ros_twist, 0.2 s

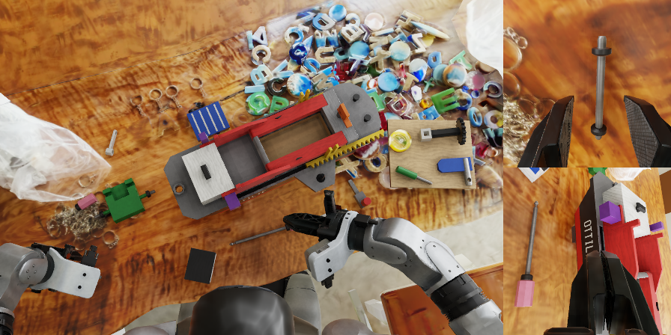R 197 -61 124, 21 85 -48, 66 24 71, 0. L 103 315 24, -3 -13 -99, -97 24 0, 36. Camera 117 -2 846, 23 1 -97, 4 -100 0

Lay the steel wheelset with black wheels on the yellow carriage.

right_twist: {linear: {x: 0.000, y: 0.000, z: 0.000}, angular: {x: 0.00, y: 0.00, z: 0.00}}
right_gripper: {position: 0.000}
left_twist: {linear: {x: 0.001, y: -0.003, z: -0.018}, angular: {x: 0.00, y: 0.00, z: 0.00}}
left_gripper: {position: 0.036}
